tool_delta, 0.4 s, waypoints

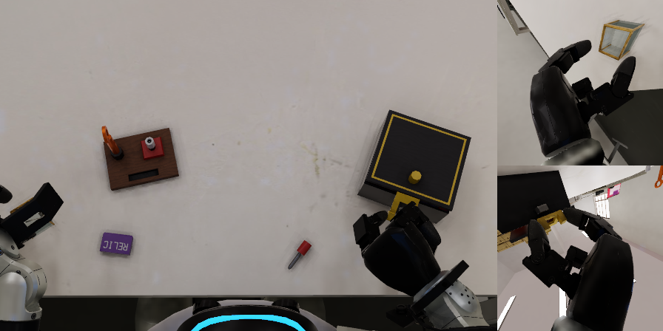R 209 805 203, 31 57 76, -92 -1 39, 37, tips 4 61 132, 2 108 128, -40 44 61. L -352 815 217, 20 97 16, 58 1 -81, 57, tips -6 -52 133, -7 -119 135, -41 -42 56. Camera 874, -1 94 34, 100 1 0

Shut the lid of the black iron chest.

R512500508501500499492t500500500i500500500 L501500500500501500496t500500500i500500500
